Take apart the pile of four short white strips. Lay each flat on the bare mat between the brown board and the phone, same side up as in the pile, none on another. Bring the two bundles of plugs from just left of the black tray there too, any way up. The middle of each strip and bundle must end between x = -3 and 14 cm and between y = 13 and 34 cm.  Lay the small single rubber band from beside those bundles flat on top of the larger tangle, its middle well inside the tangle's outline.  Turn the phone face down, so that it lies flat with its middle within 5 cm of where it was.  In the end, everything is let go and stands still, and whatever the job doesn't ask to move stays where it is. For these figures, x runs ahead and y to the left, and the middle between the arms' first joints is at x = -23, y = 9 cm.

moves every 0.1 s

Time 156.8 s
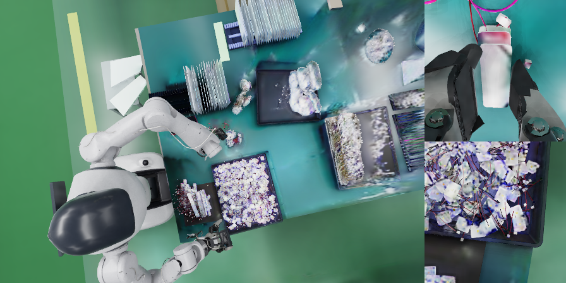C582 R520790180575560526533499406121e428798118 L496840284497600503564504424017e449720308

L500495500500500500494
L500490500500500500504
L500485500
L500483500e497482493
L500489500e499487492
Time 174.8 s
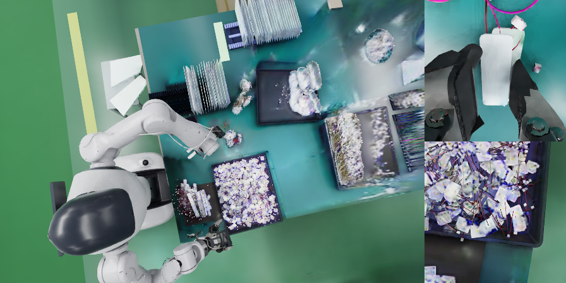C582 R520790180575560526533499406121e428798118 L495841285500600500570500428017e449716304

L500500501500500501491
L500500501500500501494
L501500501500500500494
L500496501500500500504
L500491500
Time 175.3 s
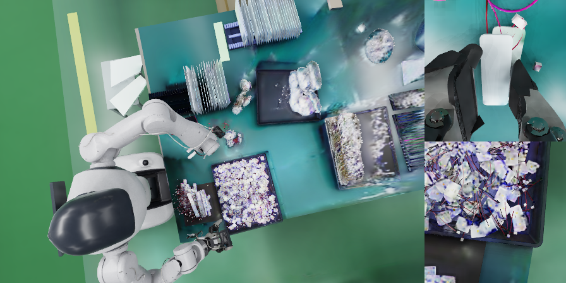C582 R520790180575560526533499406121e428798118 L495840285499600500569501428017e449716304

L501484500
L501481500
L501488500
L501495500
hold
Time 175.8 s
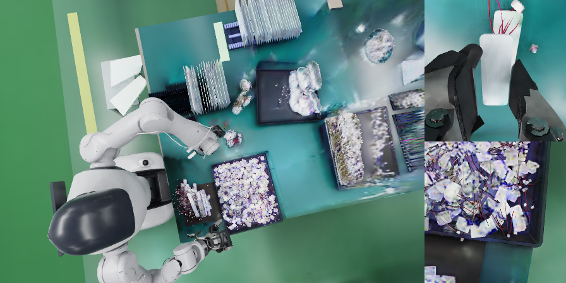C582 R520790180575560526533499406121e428798118 L495835285499600500569501428017e447712305

hold
hold
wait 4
L494499493
L486499487501501500500
L478500478500503501500
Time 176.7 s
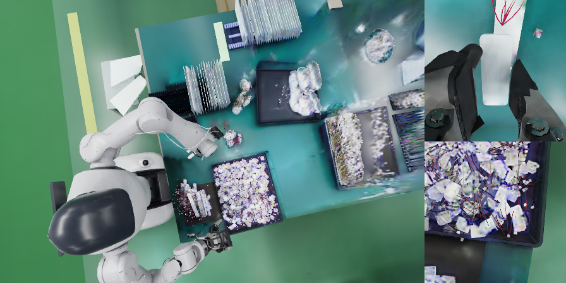C582 R520790180575560526533499406121e428798118 L492835283499600501569501428017e447711305

L474500474500504501500
L482499481
L482499481501502501500
L480499480501502501500
L478500478500503501500
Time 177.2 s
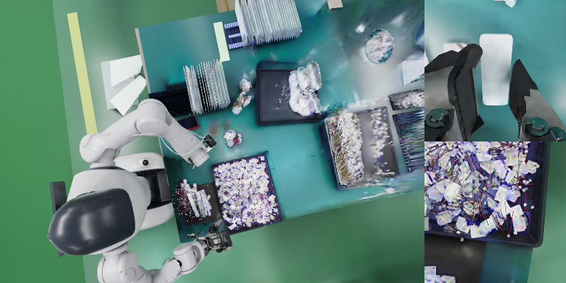C582 R520790180575560526533499406121e428798118 L480835272497600502566503425017e446708302

L488499488
L491503490500502500500
L491506490
L489508489
L490507491
